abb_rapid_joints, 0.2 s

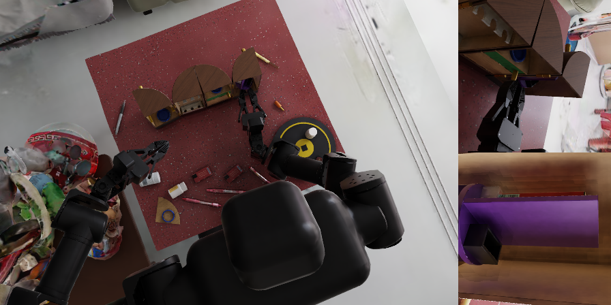R joints -15 -15 62 -53 -31 -38 -50, 485 -167 55, 97 -20 -14, -20 -98 1, 14. L joints 4 81 -24 -122 48 4 -27, 369 160 256, 32 -82 -47, -93 -37 0, 0. Camera 138 42 1349, 12 -5 -99, -38 -92 0
T_ROB_R: MoveAbsJ [-14.6,-15.2,61.7,-53.2,-31.3,-37.7,-50.1], vmax, fine, tool0;
T_ROB_R: g_MoveTo 14.2;
T_ROB_L: MoveAbsJ [4.0,80.6,-24.3,-122.1,48.3,3.5,-27.1], vmax, fine, tool0;
T_ROB_L: g_MoveTo 0.0;

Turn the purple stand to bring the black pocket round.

T_ROB_R: MoveAbsJ [-14.5,-16.9,62.7,-54.3,-31.7,-37.9,-46.2], vmax, fine, tool0;
T_ROB_R: g_MoveTo 13.2;
